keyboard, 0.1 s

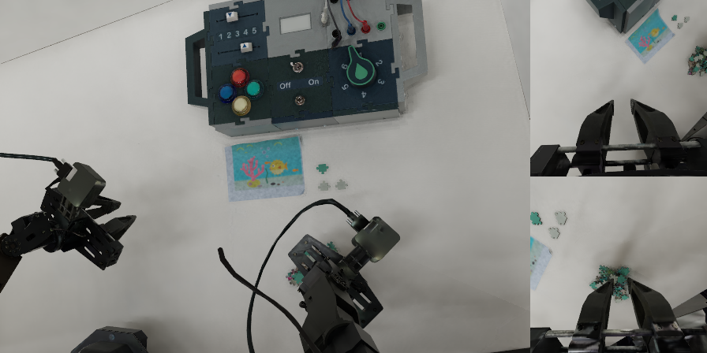R -127 828 -94, -7 100 4, 72 8 -69, 23. L -465 722 0, 23 94 24, 78 -3 -63, 30. Camera 859, -29 95 7, 96 29 0

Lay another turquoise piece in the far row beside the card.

R> d2 f2 s1 x1
